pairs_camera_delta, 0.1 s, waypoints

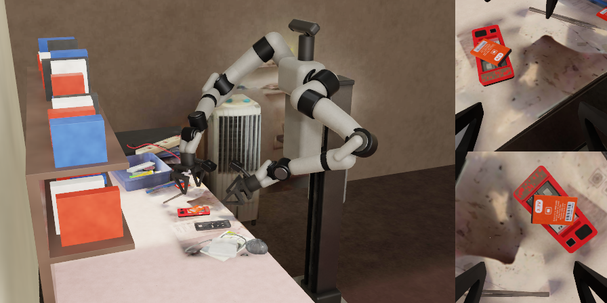R -130 129 1836, 8 96 27, -55 27 -79, 80. L -1 161 1843, -84 44 30, 15 -34 93, 90. Camera 830, 0 -94 -34

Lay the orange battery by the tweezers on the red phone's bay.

R: position x=+1 y=-3 z=+2 rotation rx=+1.3 ry=-0.2 rz=-0.4 | L: position x=-6 y=-7 z=-6 rotation rx=-0.1 ry=-0.8 rz=+1.2 grip=-1
